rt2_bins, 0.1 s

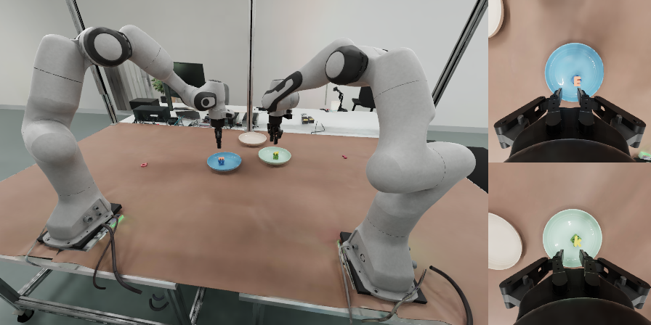R 603 -175 125, -1 -1 -100, -83 -55 1, 35. L 494 123 129, 0 0 -100, -97 -26 0, 33. Camera -470 -168 625, 84 13 -53, 16 -99 0

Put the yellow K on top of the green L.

0 128 128 128 128 128 128 150 128 128 128 128 128 128 155
